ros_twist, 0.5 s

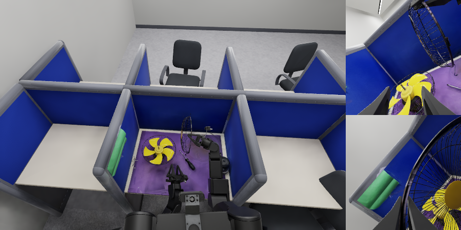R 537 -53 341, 47 88 12, 62 -24 -75, 8. L 381 47 230, 99 0 15, 9 -81 -58, 43. Camera -106 77 1304, 65 -3 -76, -4 -100 0

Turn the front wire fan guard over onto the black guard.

right_twist: {linear: {x: 0.027, y: -0.032, z: 0.060}, angular: {x: 0.84, y: 0.53, z: 0.15}}
right_gripper: {position: 0.000}
left_twist: {linear: {x: 0.000, y: 0.000, z: 0.000}, angular: {x: 0.00, y: 0.00, z: 0.00}}
left_gripper: {position: 0.044}
